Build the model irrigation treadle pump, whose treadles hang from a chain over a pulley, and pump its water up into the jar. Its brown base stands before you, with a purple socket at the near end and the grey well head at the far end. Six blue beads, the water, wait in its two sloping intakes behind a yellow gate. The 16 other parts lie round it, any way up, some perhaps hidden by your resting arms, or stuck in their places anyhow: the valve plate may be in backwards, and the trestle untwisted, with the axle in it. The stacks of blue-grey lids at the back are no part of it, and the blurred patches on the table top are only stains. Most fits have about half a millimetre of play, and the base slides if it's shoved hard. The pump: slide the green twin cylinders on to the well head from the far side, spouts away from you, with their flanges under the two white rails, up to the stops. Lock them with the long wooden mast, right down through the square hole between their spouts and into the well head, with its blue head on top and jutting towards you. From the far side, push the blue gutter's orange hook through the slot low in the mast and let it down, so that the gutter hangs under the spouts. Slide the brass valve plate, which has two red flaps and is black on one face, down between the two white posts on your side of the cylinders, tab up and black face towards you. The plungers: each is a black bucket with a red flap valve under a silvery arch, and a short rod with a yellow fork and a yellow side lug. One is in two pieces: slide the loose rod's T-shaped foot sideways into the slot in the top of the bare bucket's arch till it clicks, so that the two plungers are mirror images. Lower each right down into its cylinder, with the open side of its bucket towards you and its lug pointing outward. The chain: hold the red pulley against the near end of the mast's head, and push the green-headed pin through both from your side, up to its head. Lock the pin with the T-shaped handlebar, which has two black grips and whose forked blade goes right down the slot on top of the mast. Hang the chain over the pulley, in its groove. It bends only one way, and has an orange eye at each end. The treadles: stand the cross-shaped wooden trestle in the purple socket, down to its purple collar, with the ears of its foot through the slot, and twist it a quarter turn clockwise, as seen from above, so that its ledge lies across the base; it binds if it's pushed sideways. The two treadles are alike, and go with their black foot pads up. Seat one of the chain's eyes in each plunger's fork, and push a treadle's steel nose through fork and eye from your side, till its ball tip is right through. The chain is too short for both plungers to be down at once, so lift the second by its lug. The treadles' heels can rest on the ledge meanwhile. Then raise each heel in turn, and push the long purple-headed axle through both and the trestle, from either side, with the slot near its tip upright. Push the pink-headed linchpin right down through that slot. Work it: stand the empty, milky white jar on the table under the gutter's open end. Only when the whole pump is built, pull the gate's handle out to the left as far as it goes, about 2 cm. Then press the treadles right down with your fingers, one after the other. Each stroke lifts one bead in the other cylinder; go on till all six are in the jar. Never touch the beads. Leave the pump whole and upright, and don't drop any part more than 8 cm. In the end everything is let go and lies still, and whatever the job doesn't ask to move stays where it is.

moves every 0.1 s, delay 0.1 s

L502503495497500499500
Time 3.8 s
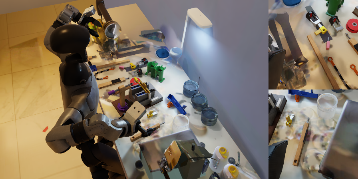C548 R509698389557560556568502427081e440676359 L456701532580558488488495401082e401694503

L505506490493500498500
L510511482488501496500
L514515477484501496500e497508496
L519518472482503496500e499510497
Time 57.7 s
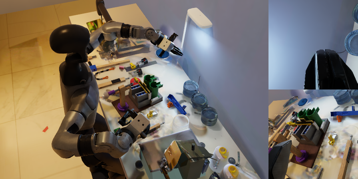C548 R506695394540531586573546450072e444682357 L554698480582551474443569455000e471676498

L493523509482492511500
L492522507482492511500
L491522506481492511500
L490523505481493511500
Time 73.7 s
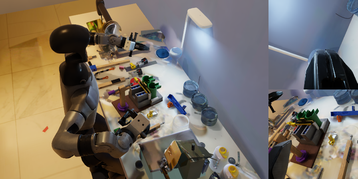C548 R506695394540531586573546450072e444682357 L518706503596524487472582450000e428698514

L498497500505502496500e497502499
L497494499508503494500e495503499
L496492499510503493500e494504498
L494491498513504492500e492504498
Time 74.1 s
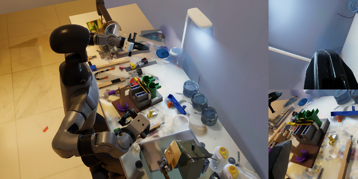C548 R506695394540531586573546450072e444682357 L517706503597522487475586457000e427699514

L492491496515505491500e490504497
L490491494518506491500e489505497
L487493493520507491500e487505496
L485496492523508492500e486504496
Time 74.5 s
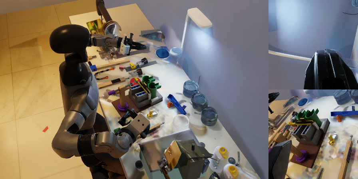C548 R506695394540531586573546450072e444682357 L513704502598516485481595475000e423700513

L483500491526509493500e485503495
L482504490527509494500e484502495
L480510490529510497500e483501494
L478516491530510500500e482499494
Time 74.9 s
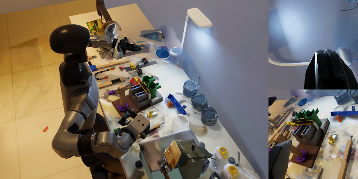C548 R506695394540531586573546450072e444682357 L507706500597516481485599508000e417701511

L475522493531510503500e482498493
L473528496531510507500e481497492
L471532500532510510500e482496492
L469536505532510513500e483494492
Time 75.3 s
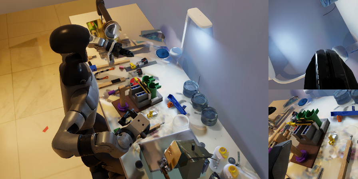C548 R505695394540531586573546450072e444682357 L498715498593530478482587545000e410700508

L465539510531509515500e483492492
L462539515529508517500e483491491
L460538519528507519500e485491491
L458534523527506521500e487491492
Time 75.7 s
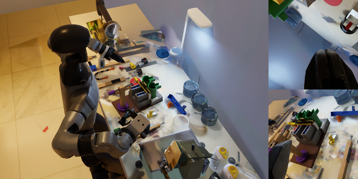C548 R505695394540531586573546450072e444682357 L485729502582555485474559576000e404696505

L457531526525504521500e488490492
L456527528522503521500e489490492
L457522528520502520500e490490493
L460517527518501519500e492491493
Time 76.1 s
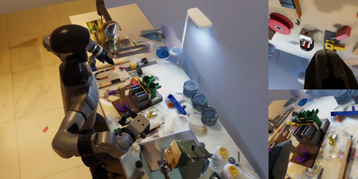C548 R505695394540531586573546450072e444682357 L470739511565576500468526591000e400693503

L463513523515500517500e493492494
L469510520512499514500e494493495
L475507515508499511500e495495496
L483505510505499507500e497497497
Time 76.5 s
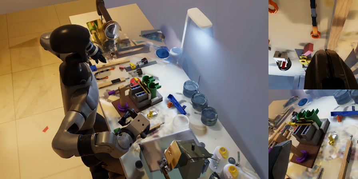C548 R505695394540531586573546450072e444682357 L459743519550586515467503594000e398690501

L489504504502499504500e498498498
L492504501500498503500
L494504500
L495503499
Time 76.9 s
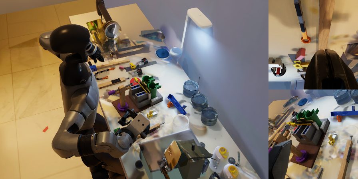C548 R505695394540531586573546450072e444682357 L457743521547587518467498594000e398689501

L495504499
L495504499
L495504498
L495504498
L495504498
L495504498
L495504498
L495504498
L495504498
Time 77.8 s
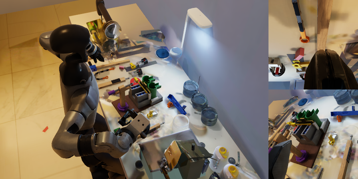C548 R505695394540531586573546450072e444682357 L457743521546587519467497594000e398689501

L495503499
L496503499
L497502500
L497502500
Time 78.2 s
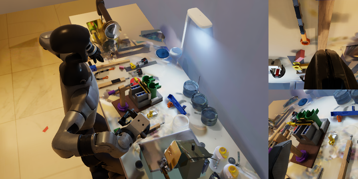C548 R505695394540531586573546450072e444682357 L456743521545587518467498594000e398689501

L497502500
L498502500
L498502500
L497502500
L498501500
L498501500
L498501500
L498501500
L498501500
L498501500499499500534
L498501500499499500534
L498501501499499500523
L498501501
L498501501
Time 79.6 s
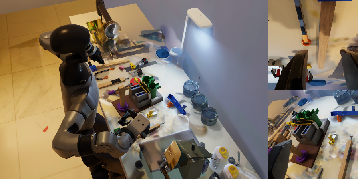C548 R505695394540531586573546450072e444682357 L456743520546587517467499594033e398689501

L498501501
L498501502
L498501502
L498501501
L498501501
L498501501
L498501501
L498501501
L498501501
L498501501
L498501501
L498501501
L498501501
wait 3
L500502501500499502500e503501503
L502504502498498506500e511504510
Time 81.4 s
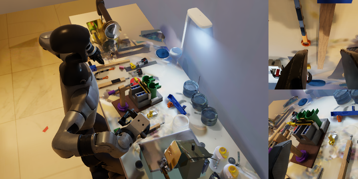C548 R505695394540531586573546450072e444682357 L456744520545587517466499594033e398689501

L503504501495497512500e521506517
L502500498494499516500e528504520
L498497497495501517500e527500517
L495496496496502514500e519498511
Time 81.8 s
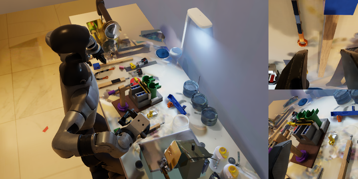C548 R505695394540531586573546450072e444682357 L458743522534593516465497594033e404691506

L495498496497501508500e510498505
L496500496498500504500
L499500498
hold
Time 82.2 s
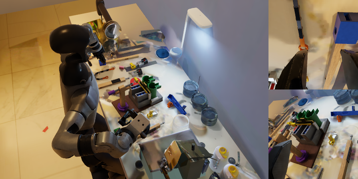C548 R505695394540531586573546450072e444682357 L457743521525596513466496594033e408690508

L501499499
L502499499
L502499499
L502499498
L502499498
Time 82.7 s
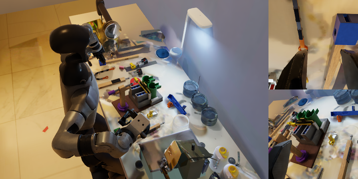C548 R505695394540531586573546450072e444682357 L456743521525596513466496594033e408690508

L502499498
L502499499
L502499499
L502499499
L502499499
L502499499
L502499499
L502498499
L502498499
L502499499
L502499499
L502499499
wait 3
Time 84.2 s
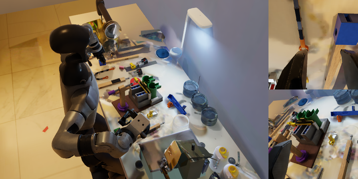C548 R505695394540531586573546450072e444682357 L457743521525596513466496594033e408690508

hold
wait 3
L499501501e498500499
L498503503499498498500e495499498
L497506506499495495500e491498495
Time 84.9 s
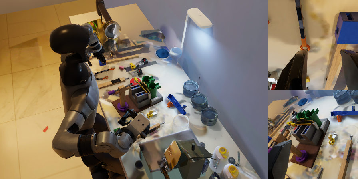C548 R505695394540531586573546450072e444682357 L457743520525596512466497594033e408690508

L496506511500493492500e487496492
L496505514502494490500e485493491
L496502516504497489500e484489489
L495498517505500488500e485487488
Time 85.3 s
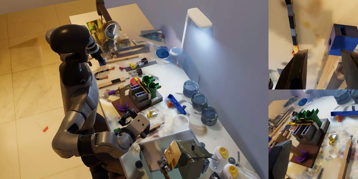C548 R505695394540531586573546450072e444682357 L454746523531594512458502591033e404688506

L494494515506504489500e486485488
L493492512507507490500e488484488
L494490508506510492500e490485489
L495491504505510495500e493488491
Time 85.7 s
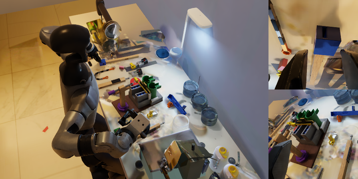C548 R505695394540531586573546450072e444682357 L450746527541590515462502592033e399682502

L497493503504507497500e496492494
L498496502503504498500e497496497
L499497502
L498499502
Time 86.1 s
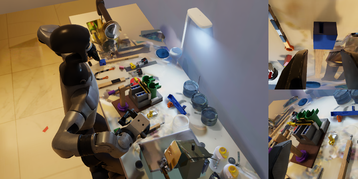C548 R505695394540531586573546450072e444682357 L450744527546588514470500595033e398679500

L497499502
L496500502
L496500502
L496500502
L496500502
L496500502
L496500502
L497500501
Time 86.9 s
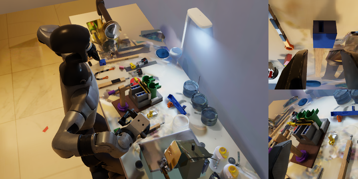C548 R505695394540531586573546450072e444682357 L450744527546587515470500595033e398679500

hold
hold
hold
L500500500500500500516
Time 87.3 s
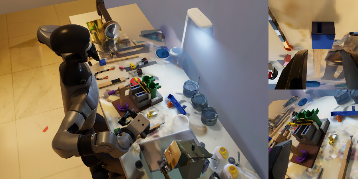C548 R505695394540531586573546450072e444682357 L449744528546588515470499595033e398679500

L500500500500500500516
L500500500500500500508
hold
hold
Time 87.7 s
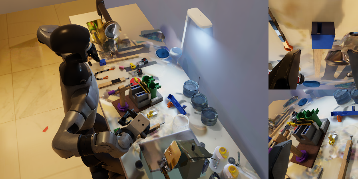C548 R505695394540531586573546450072e444682357 L449744528546588515470499595049e398680500

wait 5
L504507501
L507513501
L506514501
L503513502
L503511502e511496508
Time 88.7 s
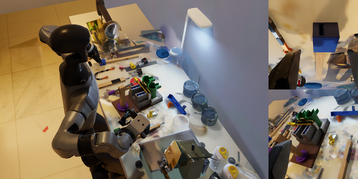C548 R505695394540531586573546450072e444682357 L452747528546587515471499596049e400681502

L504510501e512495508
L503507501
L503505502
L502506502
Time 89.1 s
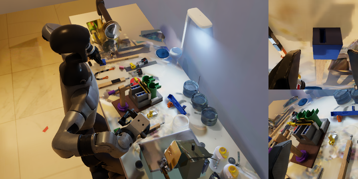C548 R505695394540531586573546450072e444682357 L453750528546588515471499596049e403680504

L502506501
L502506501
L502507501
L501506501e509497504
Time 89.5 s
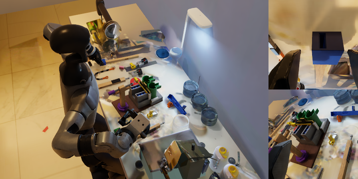C548 R505695394540531586573546450072e444682357 L454752528545588515471499596049e405680505

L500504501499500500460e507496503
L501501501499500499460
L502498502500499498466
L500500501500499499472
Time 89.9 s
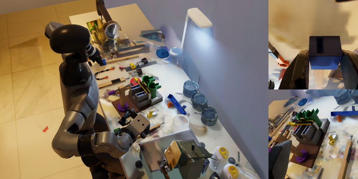C548 R505695394540531586573546450072e444682357 L454753529545588514471499596029e407679506

L501500501500499500472
L501500500500499500472
hold
hold
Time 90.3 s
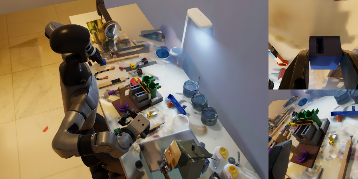C548 R505695394540531586573546450072e444682357 L454753529546588515471499596029e407679506

hold
hold
L499494500
L499488500
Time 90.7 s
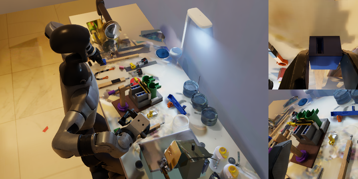C548 R505695394540531586573546450072e444682357 L454752529546588515470499595029e406679506

L501483501
L501482501
L501487501
L502493501
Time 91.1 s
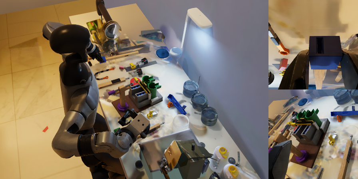C548 R505695394540531586573546450072e444682357 L454747529546588515470499595029e404678504

L501498500
hold
L503499501500499498490e500501500
L510497501499496494490e499504500
L520494501497492489490e499508501
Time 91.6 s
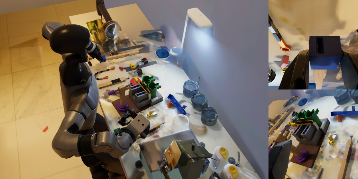C548 R505695394540531586573546450072e444682357 L454746529547587515470500595029e404678504

L529491501495488483490e499513502
L534490501493485480490e500516503
L536488502491482479490e501518503
L536487503488481479490e503519504
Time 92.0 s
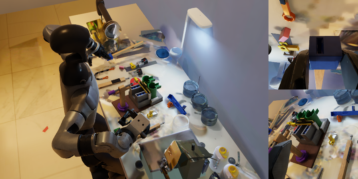C548 R505695394540531586573546450072e444682357 L466743529562576518458513590029e404683505

L535487503486480480490e505520505
L531488503485481482490e507519505
L527490502485483485490e508516505
L522493502486485488490e508513504
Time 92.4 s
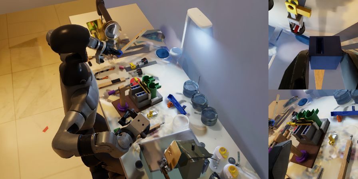C548 R505695394540531586573546450072e444682357 L479737530575562523446538575029e405690507

L517495502489489491490e507510504
L510497501493493495490e505506502
L504499501497496498490e502502501
L502498501
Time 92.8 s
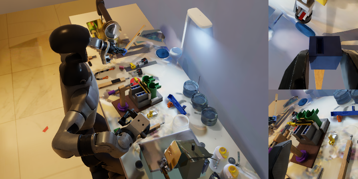C548 R505695394540531586573546450072e444682357 L484736531578557526441552562029e407694508

L503497500
L503496499
L504496499
L504495499
L504496499
L503496499
L503496499
L504495499
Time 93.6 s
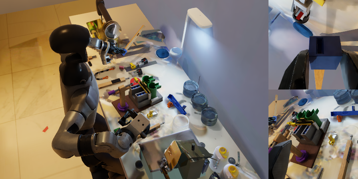C548 R505695394540531586573546450072e444682357 L484736531577558527440552561029e408694508

L504495500
L504495500
L504495499
L504495499
L504495500
L504495499
L504495499
L504495500
L504495500
L504495499
L504495500
L504495500
L504495499
L504495499
L504495499
L504495500
L508490503500499496490e502501501
L516478513500492490490e506505503
L523465524498484484490e510510504
L524460530495479481490e514512505
L520464528493480483490e515510505
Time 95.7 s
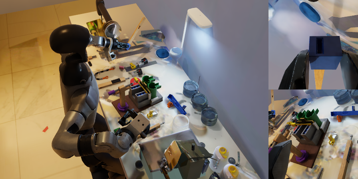C548 R505695394540531586573546450072e444682357 L491727536581547535442561554029e410696509

L511476521494485489490e511506504
L504489511496492495490e505503502
L501496505499497498490
L501496502
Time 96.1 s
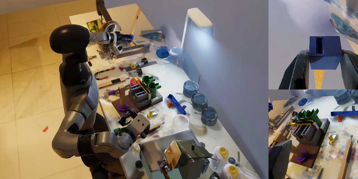C548 R505695394540531586573546450072e444682357 L494720542580540545442571540029e413699510

L501495502
L501495502
L502495502
L502494501
L502495501
L502495501
L502495501
L502495501
L502495501
L502495501
L501495501
L501496500
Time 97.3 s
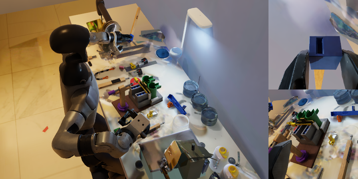C548 R505695394540531586573546450072e444682357 L495720542580540545443572539029e413699510

L501497500
L501498500
L501498500
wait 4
L500499501499499500490e501500500
L501498504497497499490e503502501
L503498509494493497490e506505501
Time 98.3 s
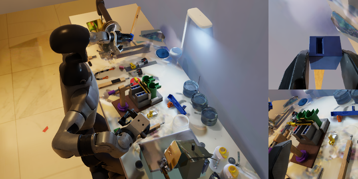C548 R505695394540531586573546450072e444682357 L495719542580539546443572539029e414699510

L504499513489490495490e510508502
L504503516484487494490e513511502
L506505515480486494490e516512503
L510507512477486494490e520511503
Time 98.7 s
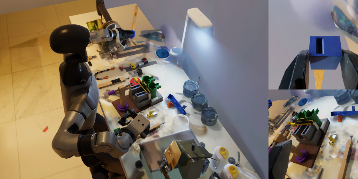C548 R505695394540531586573546450072e444682357 L497717547578538550445581523029e418702511

L514509507474488495490e524510503
L518511501471490496490e527508503
L522511494469493497490e530506503
L525509486469496498490e531503502
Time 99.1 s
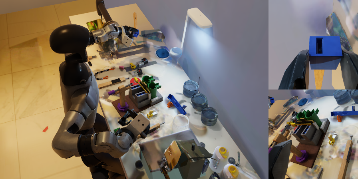C548 R505695394540531586573546450072e444682357 L504717549575546547452587490029e427705512

L527506479470499499490e532500501
L528503472471501500490e531496500
L528499468473504501490e530493499
L526496466476506502490e528492499
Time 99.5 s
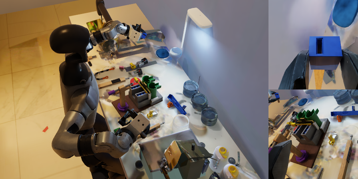C548 R505695394540531586573546450072e444682357 L515716542576557530457580459029e438704513

L522494467479507502490e524491498
L518494470483507503490e520492498
L513495475488506502490e515493498
L509497482492505502490e510496498
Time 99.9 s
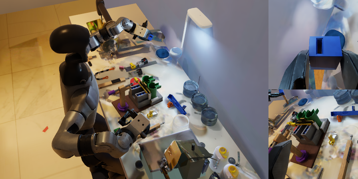C548 R505695394540531586573546450072e444682357 L522712532577563511453568444029e447701513

L504499489496503501490e505498499
L503499493
L503499494
L503498494
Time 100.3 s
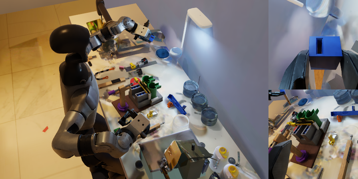C548 R505695394540531586573546450072e444682357 L523712530576564507451564441029e449701512

L503498494
L503498494
L503498494
L503498494
L503498494
L503498494
L503497495
L502498496
L501499498
